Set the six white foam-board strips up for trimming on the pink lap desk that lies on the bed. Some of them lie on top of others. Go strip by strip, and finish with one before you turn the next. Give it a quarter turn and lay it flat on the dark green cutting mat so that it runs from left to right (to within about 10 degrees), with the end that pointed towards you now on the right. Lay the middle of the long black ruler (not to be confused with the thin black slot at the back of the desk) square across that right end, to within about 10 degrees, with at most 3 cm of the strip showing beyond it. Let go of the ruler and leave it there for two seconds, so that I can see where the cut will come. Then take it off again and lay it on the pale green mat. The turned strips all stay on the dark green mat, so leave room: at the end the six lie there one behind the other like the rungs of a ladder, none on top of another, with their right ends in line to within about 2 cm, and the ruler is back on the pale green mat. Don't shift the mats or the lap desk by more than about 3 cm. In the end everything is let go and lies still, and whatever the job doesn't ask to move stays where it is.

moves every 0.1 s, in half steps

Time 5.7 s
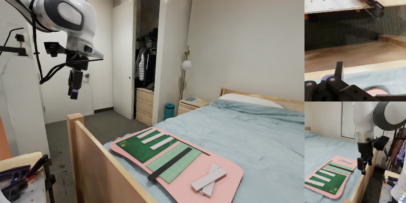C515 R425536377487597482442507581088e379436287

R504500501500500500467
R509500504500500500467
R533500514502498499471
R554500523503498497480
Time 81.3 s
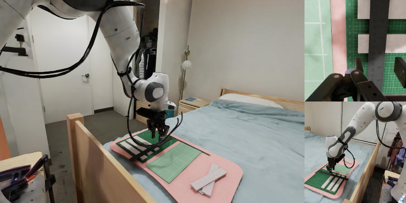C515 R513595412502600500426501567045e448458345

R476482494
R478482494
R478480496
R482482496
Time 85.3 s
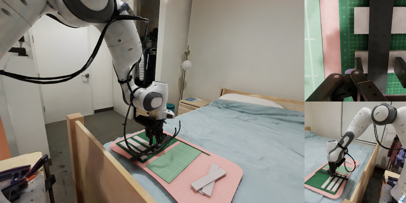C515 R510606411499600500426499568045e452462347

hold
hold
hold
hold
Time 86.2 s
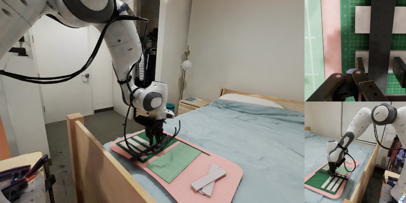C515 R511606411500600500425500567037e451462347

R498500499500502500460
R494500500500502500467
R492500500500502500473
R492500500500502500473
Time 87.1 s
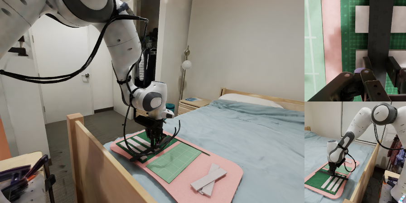C515 R511605411500600500426500567026e451462347

R513430488
R552422461498502501490
R587422437
R623440411
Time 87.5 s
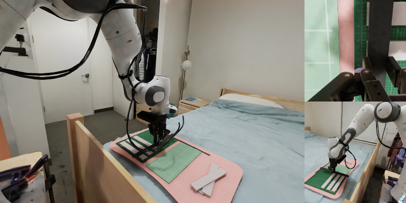C515 R514599409501600500427501568026e450459344

R650462395499500504490
R639488409
R619508433
R575532471502496506490
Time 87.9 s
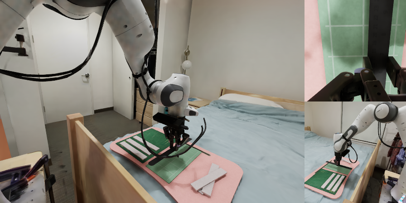C515 R535595391502600499429502570026e456459337

R543548499502496506490
R525554514503496505490
R519552518503496503490
R523540517504496501490
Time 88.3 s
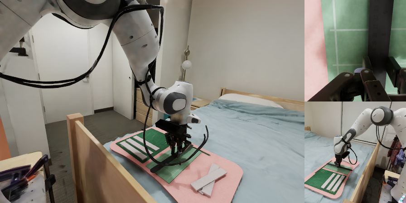C515 R536602390500600498429502570026e459464338

R525530516504496501490
R526518514
R528508511
R528504511
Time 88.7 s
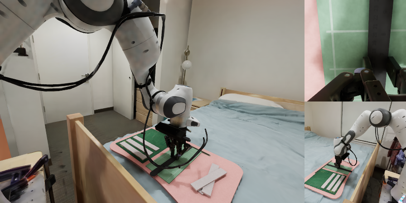C515 R536606391500600498428501570026e461467339

R525502510
R525502510
R525502510
R525502510
R521502509
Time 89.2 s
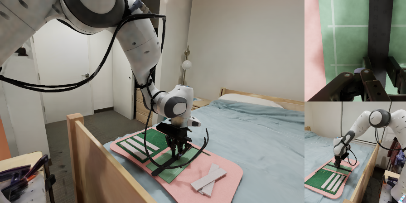C515 R538606392500600499428501569026e461467340

R516502504
R509500502
hold
hold
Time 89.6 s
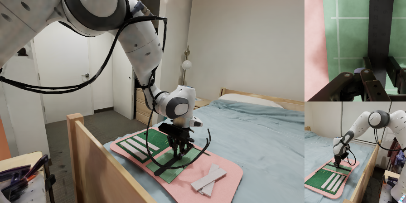C515 R540606392500600500427500569026e462469340

R495500497
R495500497
R495500497
R495500497
R495500497
R495500497
R495500497
R495500497
R495500497
R495500497
R495500497
R495500497
R496500499
R496500499
hold
R498498499500500500529
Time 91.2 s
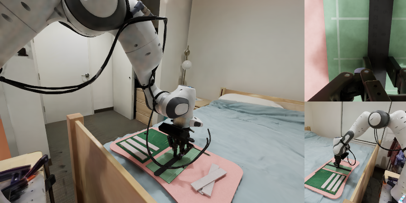C515 R539606392500600500427500569026e462469340

R498498499500500500529
R498484499500500500529
R502470499501500498521
R509444494501502498512
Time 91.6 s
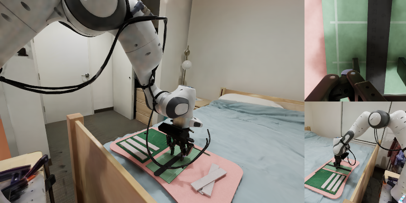C515 R538606391498600499427500569054e462468339

R512418491
R529412461501510498500
R543414437503514497500
R559440403503522495500
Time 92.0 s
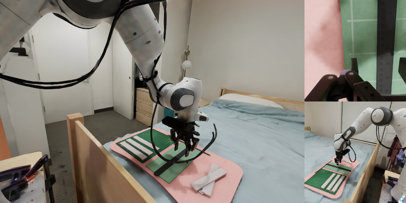C515 R542597388498600499430499571056e461464337

R571464377501526496500
R576490368501528496500
R579506369501528498500
R570520392501524498500
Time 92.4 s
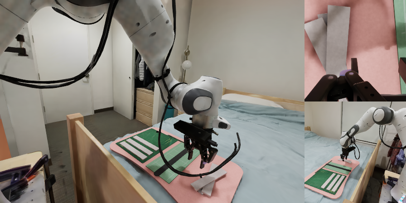C515 R553595365498600499443500582056e463463329

R566534414501520496500
R554544454501512496500
R543548484502506493500
R537542507502502493500
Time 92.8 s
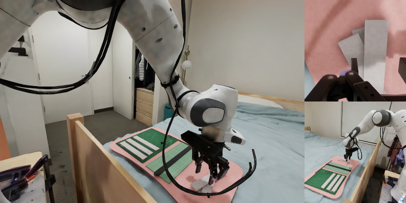C515 R557600354496600499450499586056e467466325

R535532513502500491500
R535520513502498491500
R535510513503498489500
R535502513503498489500
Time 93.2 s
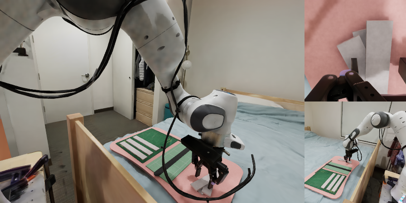C515 R557604354496600499450499587056e469469326

R533498514503498489500
R530498513502498491500
R530498513502498491500
R525500510502498493500
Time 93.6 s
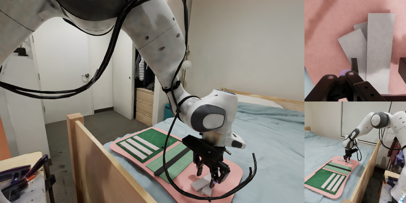C515 R559604355498600500449499586056e469469326

R517502508
R509502502
R504502499
hold
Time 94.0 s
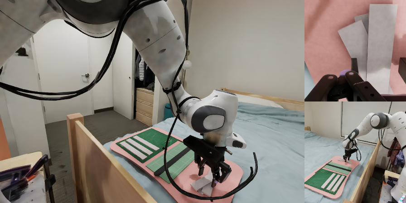C515 R561604356500600500449500586056e469470327

hold
hold
hold
hold
R498498499500500500460
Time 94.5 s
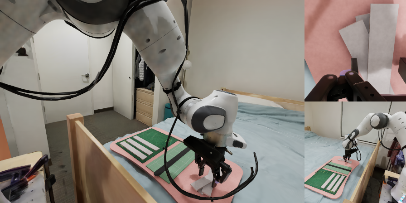C515 R561604356500600500449500586054e469470327

R498498499500500500460
R498498499500500500460
R498500501500500500460
R496500501500500500467
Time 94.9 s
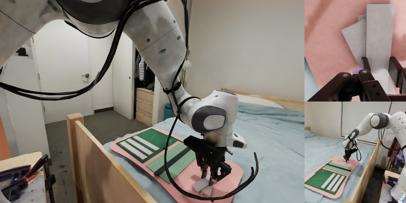C515 R561604356500600500449500586030e469470327

R496500501500500500470
R496486501500500500470
R496474501500500500470
R491452506500496500490
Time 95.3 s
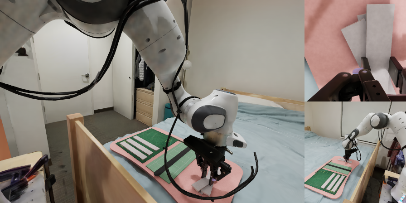C515 R561604356500600500449500586030e469470327

R485430512500490500490
R460426542499466502490
R431428568497444503490
R401448601497418503490
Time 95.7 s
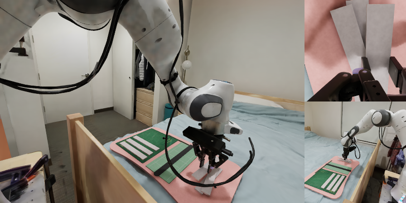C515 R559595365501600502434499575030e466466328

R383468620495402503490
R375482627494392502490
R377488626494388500490
R384490622496386499490
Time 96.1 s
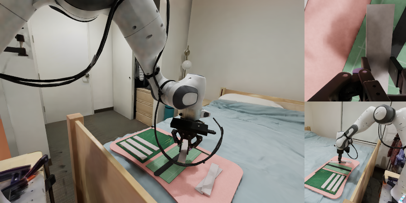C515 R541594387499600502405498531030e461462332

R392488620495384497490
R396486621497384497490
R398486623497384495490
R402488622497386495490
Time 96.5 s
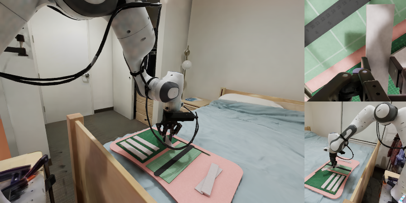C515 R525593409499600502404499472030e458461337

R406492621497388495490
R427508596495408497490
R449522574495426497490
R482542542495454497490
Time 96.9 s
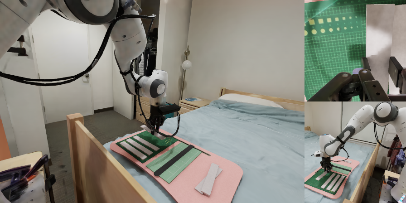C515 R510593425499600502426500432030e456463342

R505556517496474499490
R516562506498488499490
R521564503497494497490
R522552506499496496490
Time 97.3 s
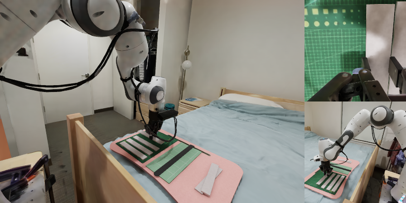C515 R509602425497600500431498427030e459468344

R523542508500496494490
R521526509500496494490
R519514509500498494490
R519504507500498494490
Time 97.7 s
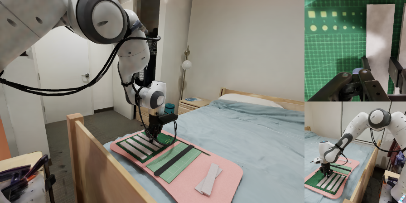C515 R509607426497600500432498427030e460471345

R519500507500498494490
R519500507500498494490
R519500507500498494490
R518500505500498494490
R514502505
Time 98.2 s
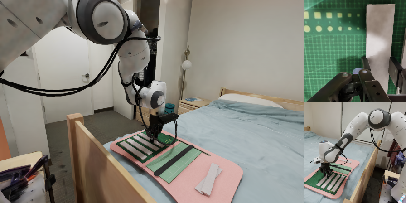C515 R510606426498600500432499426030e460471346

R509502504
R505502503
hold
hold
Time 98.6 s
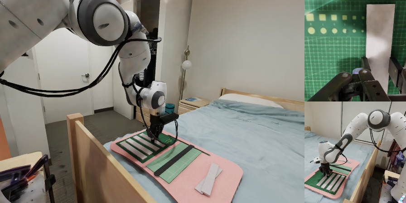C515 R512607427500600500433500426030e461472346

hold
hold
hold
hold
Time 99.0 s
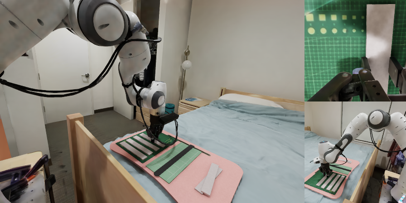C515 R512607427500600500432500426030e461472346

hold
hold
R499498498498500501516
R499498498498500501516
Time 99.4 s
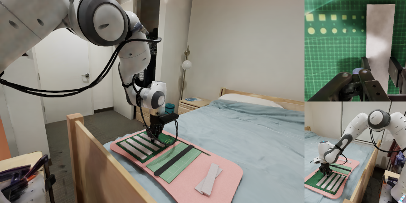C515 R512607427500600500432500426030e461472346

R499486498498500501516
R498476499498500501509
R500454494498504501500
R501434487498510501500
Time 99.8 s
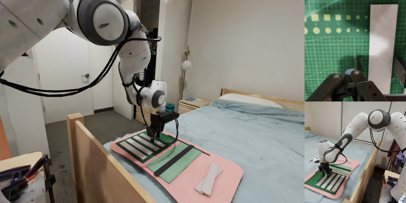C515 R513605428501600501432502427045e460471346

R512428466499532502500
R520430445497554505500
R532450419498578507500
R539470400498596507500
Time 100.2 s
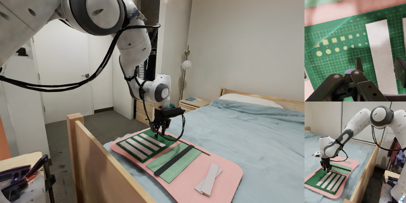C515 R518597425503600501418503443045e459467343

R540484394500606506500
R540490394500610506500
R539492400502610506500
R541490406503612505500
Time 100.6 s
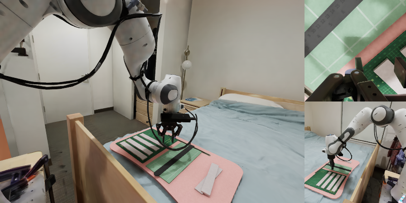C515 R530597408502600499400502502045e459465340

R540498411505610503500
R541506412505610503500
R531520423505596503500
R524532436503584503500
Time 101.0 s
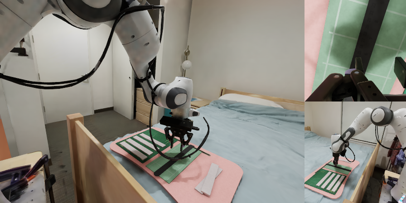C515 R539598395502600499415502552045e460465339

R508542461503558503500
R499548482503536503500
R491546496503520503500
R488540503503510503500
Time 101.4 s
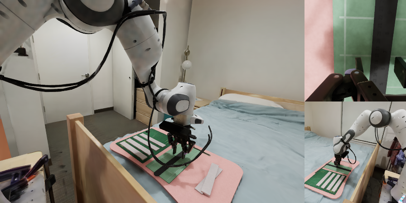C515 R540603391501600498425502566045e461467339

R491526505503506503500
R495516503505504503500
R497508503505504503500
R497506503505504503500
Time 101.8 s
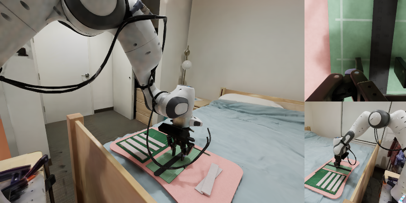C515 R540606391502600498426502567045e462468340

R496504501503504503500
R496506501503504503500
R496504501
R496504501
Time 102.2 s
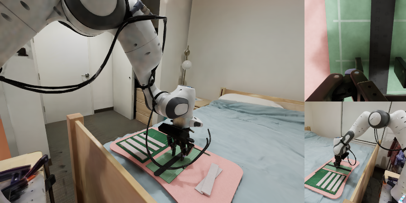C515 R539606391501600500428501569045e462468340

hold
hold
hold
hold
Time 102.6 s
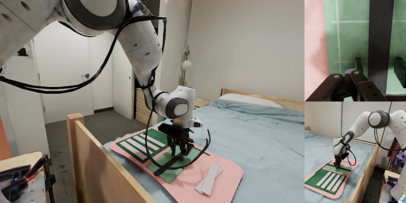C515 R539607391500600500428500569045e462469340

hold
R500500500500498500460
R500500500500498500460
R500500500500500500460
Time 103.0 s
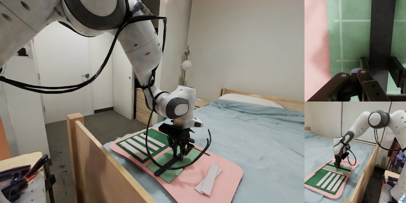C515 R540606391501600500427501569029e462469340

R496502501501500502467
R494502502501500502473
R494504502501500502473
R494504502501500502473
R494504502
R494490502
R494476502
R491452506
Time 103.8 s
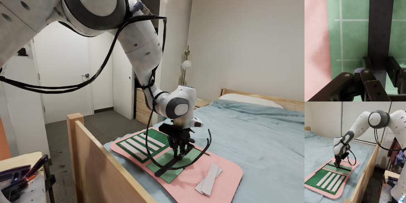C515 R540606391500600500427500569026e462468340

R487428512
R470416533
R456414551
R433432574498500501490
